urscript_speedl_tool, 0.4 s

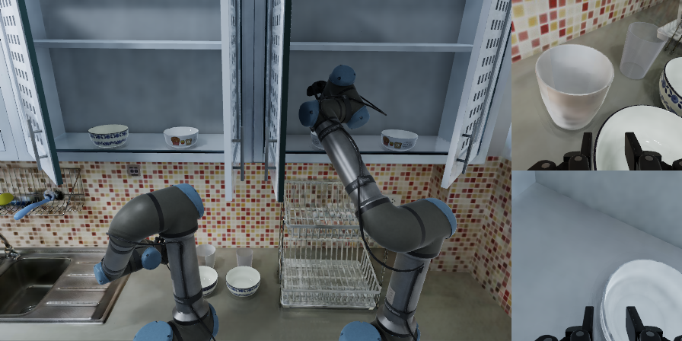R 239 344 1334, -11 70 70, 90 -23 37, 31. L -291 944 1289, 66 59 46, 66 -16 -73, 31. Camera 1057, 0 37 93, 100 0 0

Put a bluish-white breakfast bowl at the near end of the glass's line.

speedl(in_tool([0.000, 0.000, 0.000, 0.00, 0.00, 0.00]), a=5) # right
rq_move(165) # right
speedl(in_tool([0.086, 0.020, -0.060, 0.04, -0.31, 0.24]), a=5) # left
rq_move(164) # left
